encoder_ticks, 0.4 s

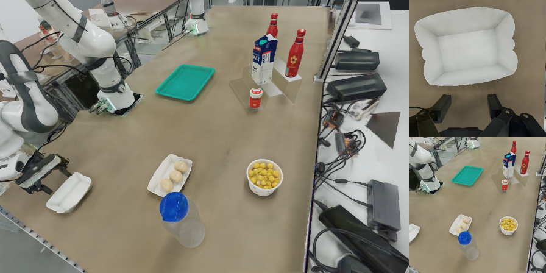R joints -84 19 5 -136 -6 157 -66, 501 102 21, 3 -1 -100, 99 -11 3, 65. Camera 539 841 642, -55 -34 -76, -41 91 -11
1090,2264,2110,502,1979,3830,1293,65

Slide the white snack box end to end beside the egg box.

1072,2285,2132,542,1983,3793,1227,65
